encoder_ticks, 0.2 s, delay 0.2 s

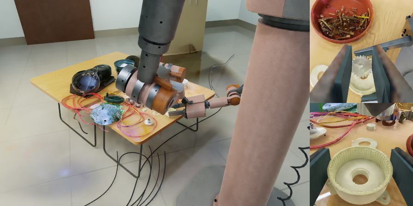R joints 109 -94 -134 -20 7 -37 7, 419 -46 29, 78 56 -27, 58 -81 0, 52. L joints -108 -92 165 -62 -13 31 -8, 431 -50 84, 27 -56 -78, -90 -43 0, 17. Camera -161 687 653, 58 -62 -53, -73 -69 0
3293,984,525,1817,2128,1631,2125,52,820,1006,3930,1337,1901,2403,1962,17

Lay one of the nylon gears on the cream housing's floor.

3291,984,524,1819,2128,1632,2124,47,860,987,3878,1370,1889,2381,2047,13
